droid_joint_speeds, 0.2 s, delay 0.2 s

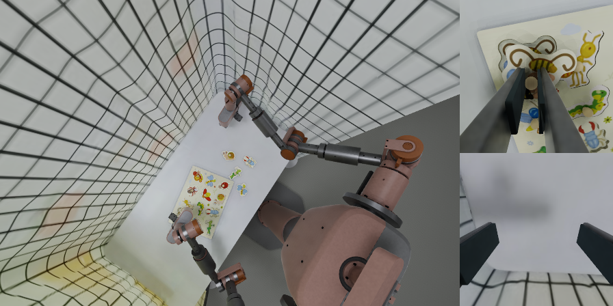R joints 149 -106 -67 -60 -31 112 166, 575 -273 88, 0 -1 -100, -5 100 -1, 78. L joints -110 -100 119 -102 4 116 -30, 496 249 46, 17 0 -98, 3 -100 1, 11. Camera 398 -6 1213, 7 -11 -99, -83 -57 0

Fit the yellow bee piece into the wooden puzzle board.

[0.00, 0.00, 0.00, 0.00, 0.00, 0.00, 0.00, 0.00, 0.04, 0.04, -0.02, 0.04, -0.03, -0.13, -0.06, 1.00]
